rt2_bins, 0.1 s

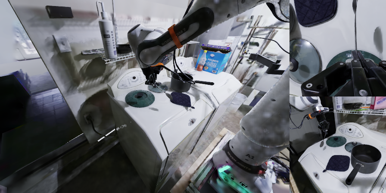R 514 72 164, -5 -39 -92, -40 85 -34, 3. Camera 79 477 499, 65 -49 -58, -59 -81 1

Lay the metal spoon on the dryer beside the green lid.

0 127 137 123 124 132 129 255
